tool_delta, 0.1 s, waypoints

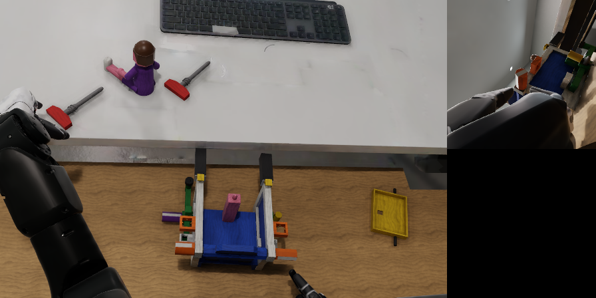R 229 757 299, -51 -47 72, -1 84 54, 22, tips -22 93 166, -23 137 174, -27 102 120, -46 104 116, -64 103 111. L -189 672 506, 39 83 39, -71 0 71, 68, tips -7 76 167, -7 158 176, 7 99 121, 26 105 118, 44 109 116. Camera 713, 12 81 58, 99 -14 0

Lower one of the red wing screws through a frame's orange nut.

R500500500499499501506t500500500i500500500 L497510500499499501506t500500500i500500500m500500500l500500500
